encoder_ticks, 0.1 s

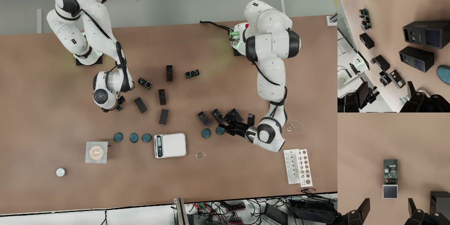R joints 123 30 -91 -150 47 138 145, 368 -338 100, -1 -1 -100, -48 88 0, 69. L joints -37 39 36 -102 -65 85 -96, 504 269 160, -44 -73 -53, 65 16 -75, 68. Camera 584 -39 1525, -11 1 -99, 7 100 0
3445,2389,1016,340,2588,3616,3697,69,1628,2486,2452,890,1306,3011,956,68

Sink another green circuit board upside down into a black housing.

3445,2392,1017,340,2590,3615,3696,68,1680,2480,2427,863,1215,2943,895,68
